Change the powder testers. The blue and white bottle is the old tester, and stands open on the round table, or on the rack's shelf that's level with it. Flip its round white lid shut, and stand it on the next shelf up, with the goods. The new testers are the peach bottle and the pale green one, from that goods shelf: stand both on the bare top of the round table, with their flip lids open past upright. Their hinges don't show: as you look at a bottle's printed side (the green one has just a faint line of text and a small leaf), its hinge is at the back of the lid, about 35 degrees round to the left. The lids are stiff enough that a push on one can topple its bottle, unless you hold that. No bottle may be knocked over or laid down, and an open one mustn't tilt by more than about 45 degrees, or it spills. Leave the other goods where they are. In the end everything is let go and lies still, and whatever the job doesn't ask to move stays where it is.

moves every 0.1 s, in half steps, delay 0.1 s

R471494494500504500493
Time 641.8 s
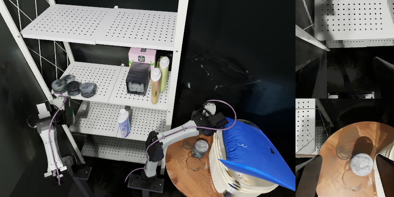C547 R582736422512554583598506482087 L385738432517556581598496482087

R444488485502510499493
R444482485503510497500
R434458485506510490500
R430450488507512488500
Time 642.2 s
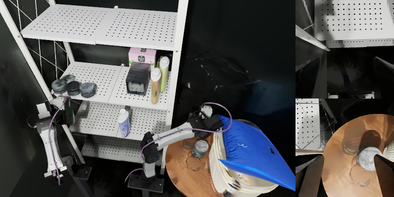C547 R574737419514556582597508478081 L385738432517556581598496482087

R419462483506514492500
R443470489507512494500
R445466488509512493500
R443466489509512493500
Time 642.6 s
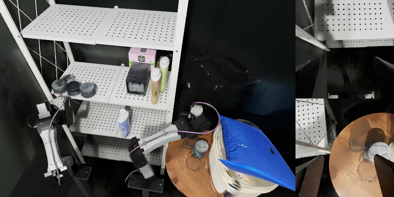C547 R563733417519554582596506474081 L385738432517556581598496482087

R426464487509514493500
R439460490508512492500
R427438491516512489500
R417426492523510492500
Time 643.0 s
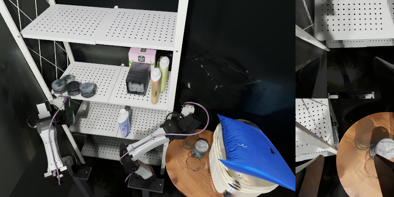C547 R553729415524551583595504470081 L385738432517556581598496482087

R404404500533506491500
R402382507540502487500
R410370521542496488500
R420360533544490488500
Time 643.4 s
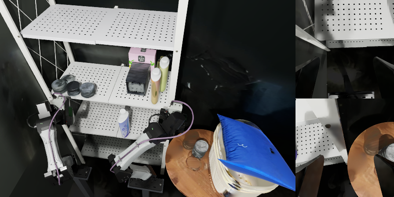C547 R535715415524537590596504472081 L385738432517556581598496482087

R426352546545482490500
R428354553545478490500
R434356560545474491500
R440360567544474494500
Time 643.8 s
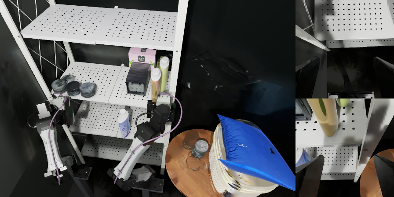C547 R519696424508519598600504492081 L385738432517556581598496482087

R470396548534486497500
R492426525524498497500
R507448502518508497500
R505452495517506495500
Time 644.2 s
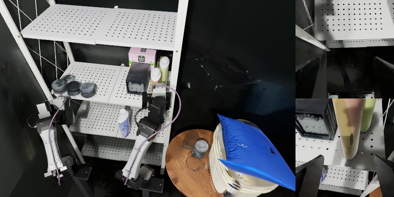C547 R514689430499512599600505501081 L385738432517556581598496482087

R504454493517506493500
R502456493515504494500
R500462494513504494500
R501472496509502495500
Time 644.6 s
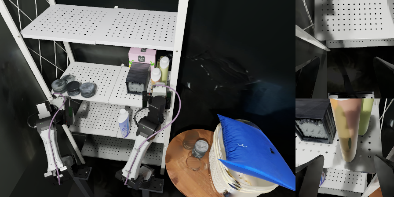C547 R514685430500508600600504499081 L385738432517556581598496482087

R501490498
hold
hold
hold
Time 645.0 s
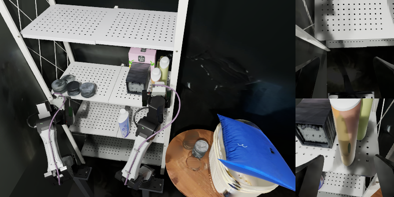C547 R515683430501504600600503499081 L385738432517556581598496482087

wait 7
R499502525500506500500
R496502551500512500500
R496500576500516500500
R518502593499524502500
R531502583501528502500
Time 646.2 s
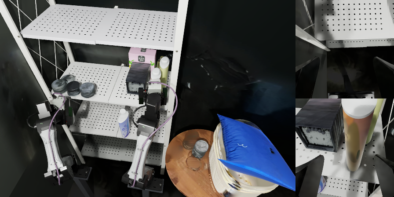C547 R511683436500505600600502499081 L385738432517556581598496482087

R532494570502524501500
R524484556506518500500
R516472543512512499500
R509470539512506499500
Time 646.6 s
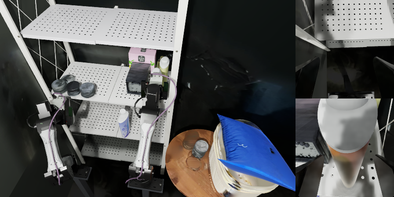C547 R515688449510510599599503490081 L385738432517556581598496482087

R506474536510504499500
R503478532508502500500
R499480525508502500500
R498480523506502500500
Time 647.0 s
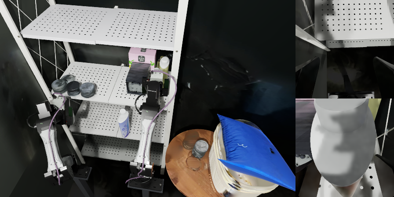C547 R516687453512509599599502488081 L385738432517556581598496482087

R498480521506500500500
R499482525506500500500
R499488525
R498488521
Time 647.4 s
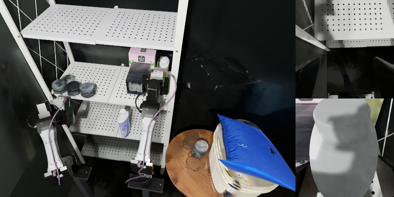C547 R517686456513508599599502487081 L385738432517556581598496482087

R496486516
R496484509506500500500
R496484509
R496484509
R496484509
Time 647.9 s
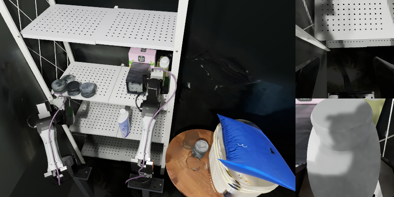C547 R517686457513508599599502487081 L385738432517556581598496482087

R496488509
R498494507
R499500504
hold
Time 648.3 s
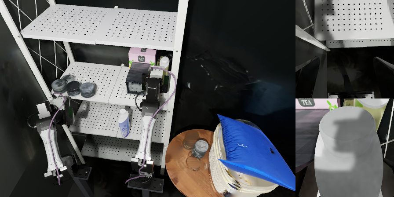C547 R516684458512505599599503487081 L385738432517556581598496482087

hold
hold
R500502500500500500460
R500502500498500501460
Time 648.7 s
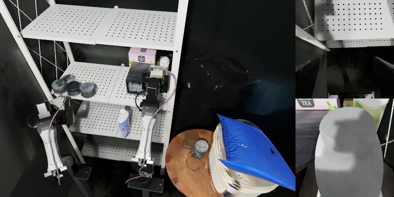C547 R516684458513505599599503487073 L385738432517556581598496482087

R500502500498500501460
R498504499498498501460
R498504499498498501460
R497504497498498501460
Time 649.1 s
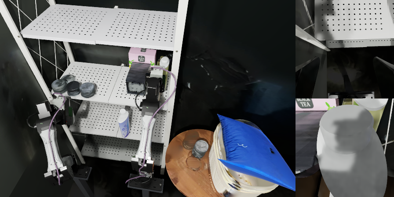C547 R517684458514505599599503486048 L385738432517556581598496482087

R498488499
R499472498
R499454496
R497438490
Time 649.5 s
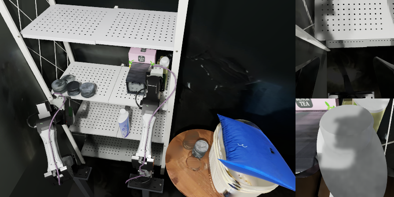C547 R517684460513509599599503486048 L385738432517556581598496482087

R491436455510498497490
R488438420513498496490
R485444394515498496490
R486440404520498497490
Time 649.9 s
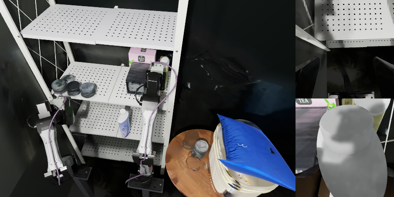C547 R516683458513516598599503486048 L385738432517556581598496482087

R480432398524496495490 L512500497501506498460
R478440398522496496490 L522498496503514497460
R475454397518494497490 L531498493505520495460
R480462422515494496490 L529498494505518495460
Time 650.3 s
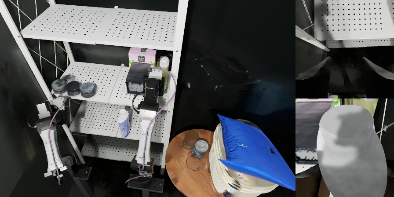C547 R514679444512513598599503487048 L386737432518556581598496481044

R464468429516486498490 L542500488506524492460
R448472433516478498490 L552500485507530490479
R440476434514472498490 L560500485509536489500
R422474435516464498490 L570498484511542487500
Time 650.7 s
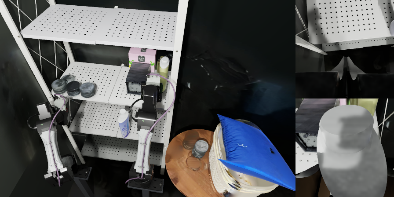C547 R508680434505513599600504494048 L390737431528553580596494471000

R412474439518458497490 L578498482511546487500
R423474455518464497490 L568496485511540489500
R431488461516464498490 L567490486513540488500
R432500465516464500490 L565488488515542487500
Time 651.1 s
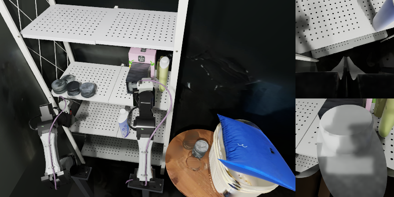C547 R496681428488513598599505512048 L399738429543549576589490456000

R441500469518468499490 L561488489515538487500
R449502475523470500490 L561488487515538487500
R462500482530474502490 L559486488515538487500
R465512485534474503490 L561486487515538487500
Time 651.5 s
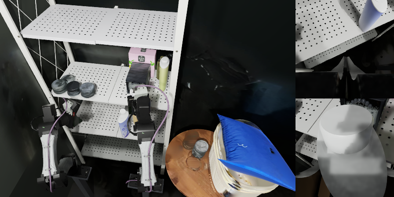C547 R488692424473520594596507527048 L407738427558544569580488441000

R472484489536480502490 L547488489511528489500
R475478492538480502490 L547488489511528489500
R477478498540482503490 L549486488511530487500
R474502497538480502490 L558488486510534485500
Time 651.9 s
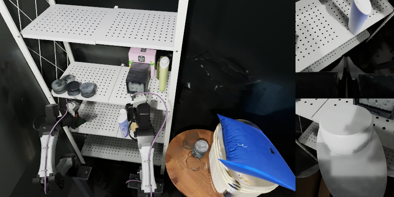C547 R484704423464521591593509535048 L413737426568539562570489430000

R479488493535482500490 L544488488509526487500
R480484495537482500490 L546486485511526487500
R479486498540482501490 L548484487510528485500
R474506497539478499490 L557486482510536485500
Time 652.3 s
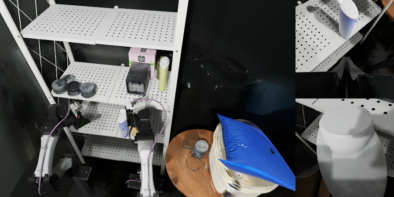C547 R481715423458520588591511541048 L420737425577534554560489421000

R480490495535482500490 L542486486509526487500
R481488497537482500490 L542484488509526487500
R479488498539480499490 L546486487508528485500
R474512497537478498490 L555488482508534485500
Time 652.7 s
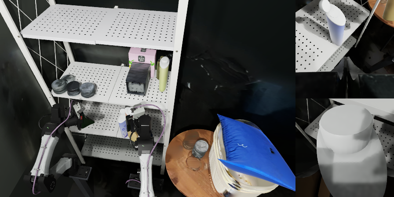C547 R478725423451518585587512547048 L426737423585528545549491413000

R480494495535482499490 L542490486505526488500
R479494498537482498490 L542488488507528488500
R479494498539480497490 L545490490507530488500
R477514498537478498490 L554494487504536486500
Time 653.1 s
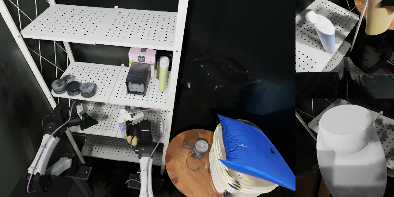C547 R475737422444517581583514554048 L433736421592522533535493406000

R481496497534482497490 L541494491503526489500
R481498499536482496490 L540492489505526488500
R479498500539480497490 L544490486507530488500
R477516498537480498490 L551492484507534488500
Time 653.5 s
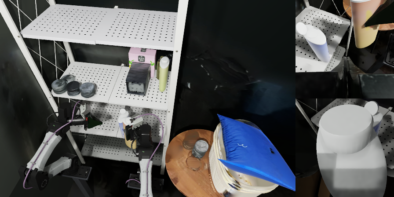C547 R473746422440517578580515559048 L438735420596518523524495403000

R481502497534482497490 L540494489504528491500
R483488499537484498490 L534494488504524491500
R485476500539484497490 L530492488504522491500
R485480500539484497490 L529494484504522493500
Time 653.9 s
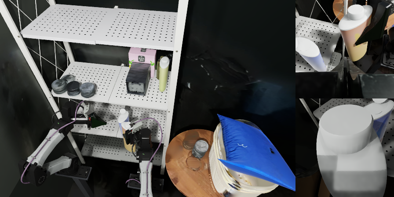C547 R471756422435516574576516563048 L444735420598514511512497401000

R485480500534486497490 L525498487502520493500
R488476501534488497490 L521500488500516494500
R490470501534488497490 L518500489501514496500
R492470500534490497490 L516500489499514496500
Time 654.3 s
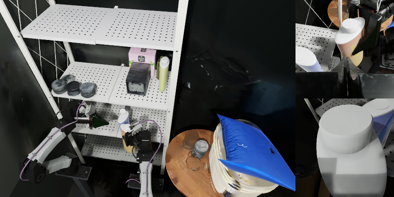C547 R469761422432515572573515566048 L448734419599511505505499400000

R492470500532490497490 L516500489499514496500
R492472500531490498490 L514500490499514496500
R492472500531490498490 L515500487499514496500
R492468500530492496490 L511502489499510496500
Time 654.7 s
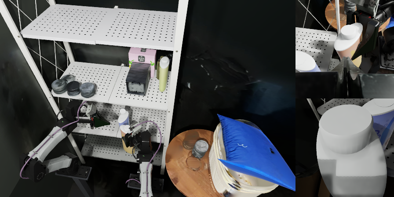C547 R468763421430513570571515568048 L449734419599510501501501400000

R494462500530494496490 L507502488498508499500
R496460501530494496490 L506504490496508499500
R498460501530494496490 L504504491496506499500
R496460501528494496490 L504504491496506499500
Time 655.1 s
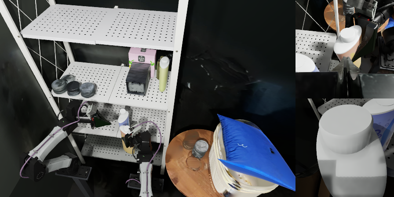C547 R468764421430513570571514569048 L450734418600509500500501400000

R496460501528494496490 L504502491496506499500
R496464501526496497490 L504504493496506499500
R499472502520498498490 L503504495
R501480502515498500490 L501504498
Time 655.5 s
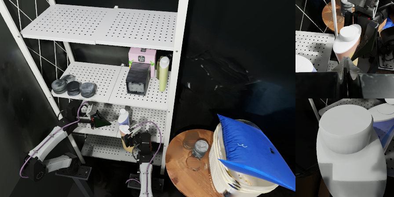C547 R467760421428508569570508571048 L450734417600509498498500400000

R501490504506500500490
R501496502
hold
hold
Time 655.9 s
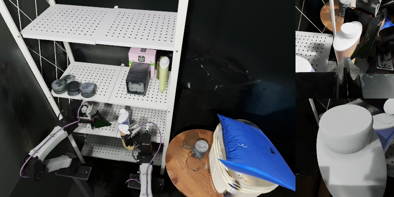C547 R467758421427504568568503573048 L451734417600509497497499400000

R502502501
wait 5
L525498485500496500500
L552494469500494500500
L547494476500492500500
L549490490502480499500
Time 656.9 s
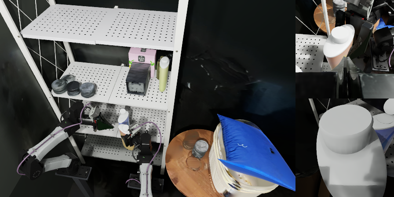C547 R467758421427504568568503573048 L456735411599509491491498400000

L552486500502474499500
L563484489502476499500
L549484503501476498500
L540490524503474495500
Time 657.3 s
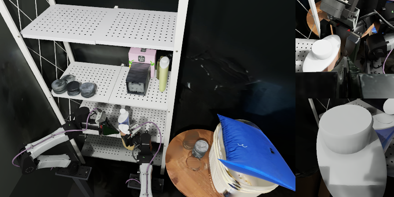C547 R467758421427504569569503573048 L465735403599511491491498400000

L534494532505476495500
L530496527506480492500
L528500519505484495500
L522502519505486495500
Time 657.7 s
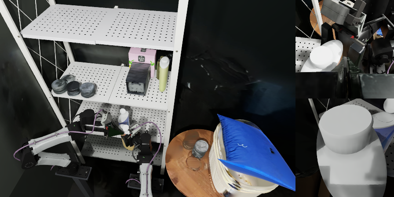C547 R467758421427505569569504572048 L470738404599512497497497400000

L520498519505488495500
L517498518504490493500
L517496516504490493500
L516496514502490493500
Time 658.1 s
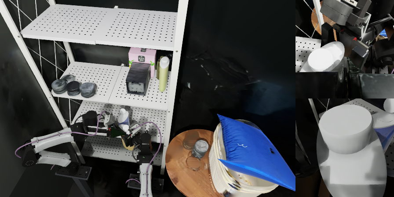C547 R467758421427505569569504572048 L473740405599512499499498400000

L516494512503492495500
L512492513503492495500
L508492512503492495500
L505492511503494495500
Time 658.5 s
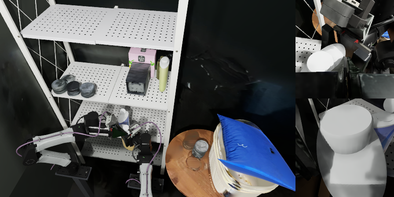C547 R467759421428505569569504572048 L475741405599512500500498400000

L503492510503494495500
L503492510503494497500
L503492510503494497500
L503492510501494498500
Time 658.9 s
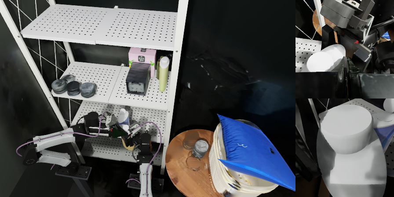C547 R467759421428505569569504572048 L475741405599511500501498400000

L501492510501494498500
L501492510
L500492508
L500494508
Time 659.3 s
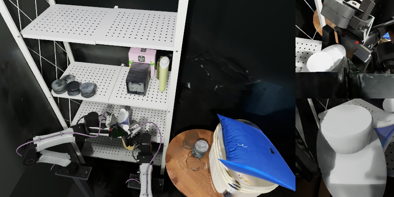C547 R467759421428505569569504572048 L475741406599511501502498400000

L500494508
L500494506
L501494504
L501494504
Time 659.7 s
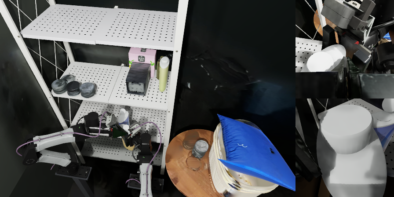C547 R467759422428505569570504572048 L475740406599511502502498400000

L501494504
L501494504
L501494504
L501494504
L501494504
L501496502
L501496502
L499496502
L499496502
L499496502
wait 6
L499498511
L497498519
L498496523
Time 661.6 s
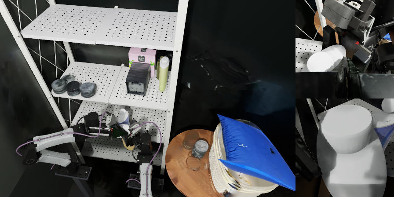C547 R468758422428505570570504571048 L475740406599510502502498400000

L497496528
L497492528
L497488528504494499500
L498482530504492499500
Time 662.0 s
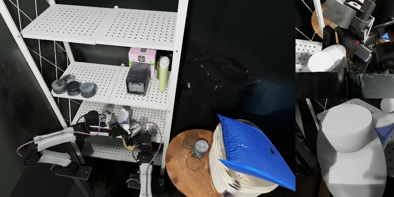C547 R467758421428505569569505572048 L475738409600509503503498400000

L501486510
L500490515
L498496515500502506500
L496506516496506509500
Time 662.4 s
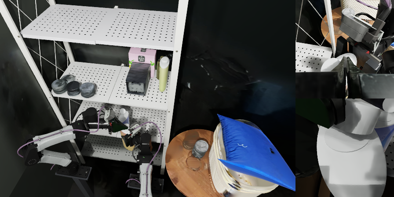C547 R467758421428505569569505572048 L475732413600505506506501400000

L496516514495508512500
L497524505493512512500
R505500505 L498528494491518513500
R505500505 L498514480491522513500
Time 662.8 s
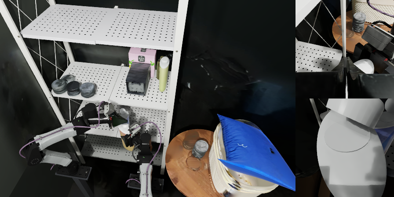C547 R467758421427505568568505573048 L474729420599504513513502401000

R505500505 L500500471491522513500
R505502505 L502498448491522513500
R505502505 L502506433489522513500
R504502505 L503538422488522516500
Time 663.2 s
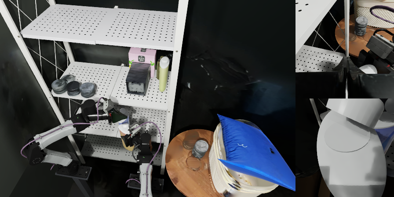C547 R467758421427505568568505573048 L474723422599502513513503401000

R504502505 L503554414488520516500
R503502503 L497576428490516515500
L493604446490514515500
L493600481490512515500
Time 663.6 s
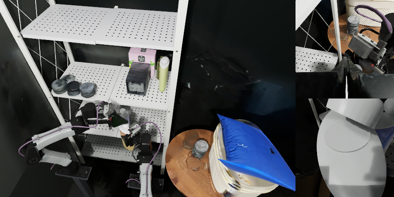C547 R467758421427505569569504572048 L475726414600504509509503400000

L494572500493512510500
L494546510494514508500
L496546516493516510500
L498544509491522511500
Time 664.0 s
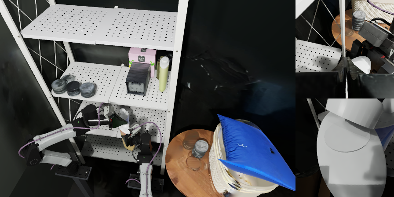C547 R468758422428505570570504572048 L474732421599506514514502401000

L499534502492524508500
L499520498495526505500
L503508495497528503500
L504504486499528502500
